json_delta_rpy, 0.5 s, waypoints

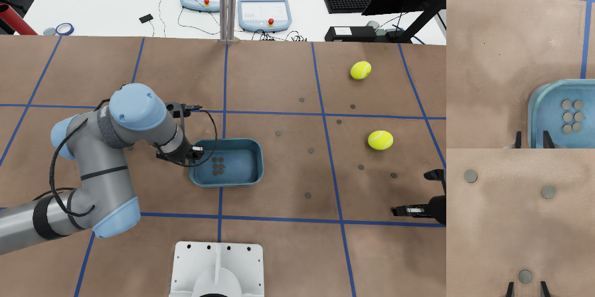R 234 -577 29, 0 0 -100, -1 -100 0, 35. L 373 101 83, 1 -10 -99, 7 -99 10, 30. Camera 199 -14 647, 36 1 -93, 3 -100 0

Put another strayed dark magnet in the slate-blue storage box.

{"right": {"position": {"x": 3.0, "y": 1.7, "z": -6.4}}, "left": {"position": {"x": -1.3, "y": -1.6, "z": -13.1}, "rotation": {"roll": 0.1, "pitch": 0.1, "yaw": 0.0}}}
